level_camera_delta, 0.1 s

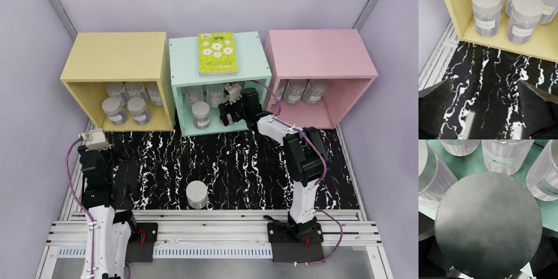R 76 877 634, -51 54 67, 80 1 60, 81. L -371 781 410, -24 27 93, 97 1 25, 86. Camera 974, -1 87 49, 100 1 0

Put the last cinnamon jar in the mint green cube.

R495517514501501500469 L500500500500500500501
